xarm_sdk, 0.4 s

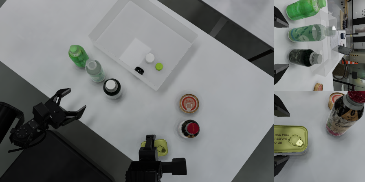R 418 -276 47, 44 6 -90, -67 -65 -37, 82. L 388 45 111, 89 -17 -42, -19 -98 0, 77. Camera 409 -205 1027, 14 11 -98, 61 -80 0
right.set_servo_cartesian([418.5, -276.0, 46.7, -157.5, -14.1, -51.6])
right.set_gripper_position(654)
left.set_servo_cartesian([388.2, 45.4, 111.0, -179.9, -65.0, -10.8])
left.set_gripper_position(614)

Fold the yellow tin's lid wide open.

right.set_servo_cartesian([410.2, -283.5, 57.1, -141.9, -7.7, -51.8])
right.set_gripper_position(652)
left.set_servo_cartesian([388.0, 45.3, 110.8, -179.9, -65.0, -10.8])
left.set_gripper_position(616)
